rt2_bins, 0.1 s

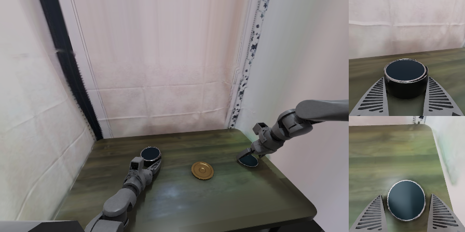R 328 -389 27, 42 5 -91, 10 -99 0, 118. L 312 149 19, 94 -14 -31, -15 -99 1, 103. Base. Camera -240 26 582, 88 -1 -47, -1 -100 0

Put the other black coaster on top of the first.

0 128 128 126 128 128 128 0 128 128 128 128 128 128 66 128 128 128
